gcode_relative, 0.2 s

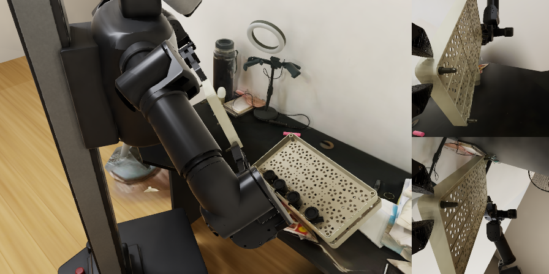R 272 -84 188, 15 98 15, -45 -7 89, 35. L 298 325 211, 16 -93 -34, 45 37 -81, 35. Camera -92 -861 886, 25 75 -61, 95 -32 0

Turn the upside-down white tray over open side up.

T1 G91 G1 X0.7 Y0.0 Z-7.7 A-3.7 B-6.2 C3.9 S32.5
T2 G91 G1 X1.6 Y0.0 Z-11.2 A2.4 B-3.9 C-5.2 S32.5
